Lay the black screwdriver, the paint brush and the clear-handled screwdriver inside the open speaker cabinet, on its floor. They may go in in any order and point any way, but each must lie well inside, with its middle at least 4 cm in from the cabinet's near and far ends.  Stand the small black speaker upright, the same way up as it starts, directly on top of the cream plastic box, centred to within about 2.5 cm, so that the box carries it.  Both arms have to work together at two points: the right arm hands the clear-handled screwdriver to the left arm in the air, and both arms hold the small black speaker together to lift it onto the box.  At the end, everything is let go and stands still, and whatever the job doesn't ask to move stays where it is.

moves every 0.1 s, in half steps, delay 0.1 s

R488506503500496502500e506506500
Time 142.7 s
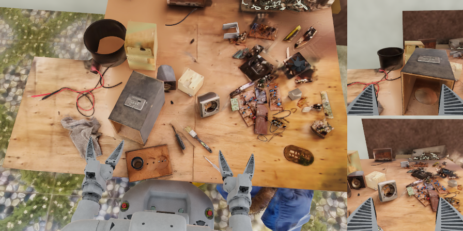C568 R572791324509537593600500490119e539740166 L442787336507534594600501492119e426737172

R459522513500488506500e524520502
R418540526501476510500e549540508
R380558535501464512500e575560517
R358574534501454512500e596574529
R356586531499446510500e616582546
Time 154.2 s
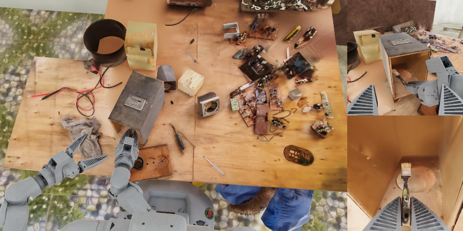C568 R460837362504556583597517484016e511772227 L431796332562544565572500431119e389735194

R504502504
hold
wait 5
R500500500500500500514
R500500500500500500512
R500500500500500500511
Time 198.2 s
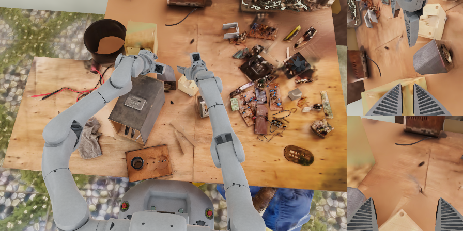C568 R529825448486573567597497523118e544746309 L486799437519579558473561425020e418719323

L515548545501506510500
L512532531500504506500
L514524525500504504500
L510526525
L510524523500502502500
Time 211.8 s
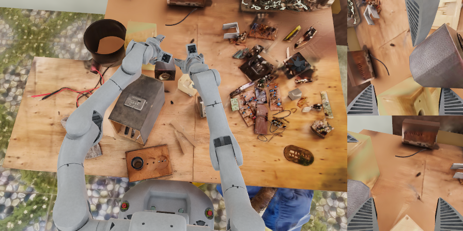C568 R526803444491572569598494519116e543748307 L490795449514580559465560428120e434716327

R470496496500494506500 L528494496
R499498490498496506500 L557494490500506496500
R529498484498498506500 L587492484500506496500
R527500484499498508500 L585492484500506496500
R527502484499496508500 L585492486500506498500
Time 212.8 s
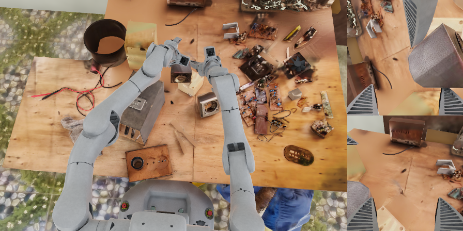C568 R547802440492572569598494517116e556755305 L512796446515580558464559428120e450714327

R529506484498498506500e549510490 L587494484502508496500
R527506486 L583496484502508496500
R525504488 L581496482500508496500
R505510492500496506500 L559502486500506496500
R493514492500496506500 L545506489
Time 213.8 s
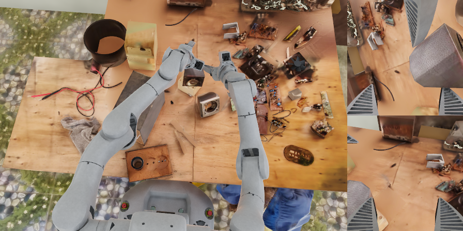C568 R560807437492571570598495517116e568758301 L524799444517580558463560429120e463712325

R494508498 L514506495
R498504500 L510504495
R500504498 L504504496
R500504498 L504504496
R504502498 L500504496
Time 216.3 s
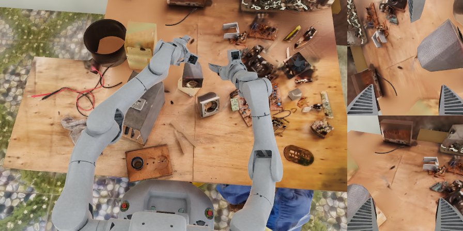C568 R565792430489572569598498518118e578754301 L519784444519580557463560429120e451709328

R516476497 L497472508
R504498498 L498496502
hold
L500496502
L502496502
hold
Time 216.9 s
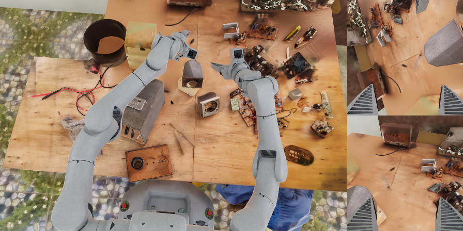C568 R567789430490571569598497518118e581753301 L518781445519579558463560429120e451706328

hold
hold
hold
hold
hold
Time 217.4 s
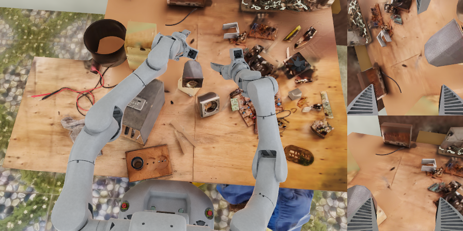C568 R567789430490571569598497518118e581753301 L518780445519579558463560429120e451705328

hold
hold
hold
hold
hold
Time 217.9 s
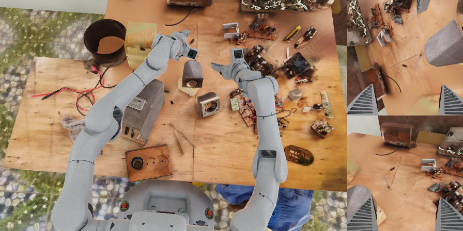C568 R567789430490571569598497518118e581753301 L518780445519579558462560430120e451705328

hold
hold
hold
hold
hold
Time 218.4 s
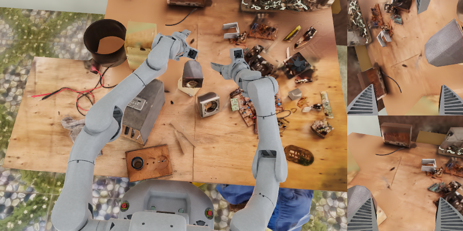C568 R567789430490571569598497518118e581753301 L518780445519579558462560430120e451705328

done
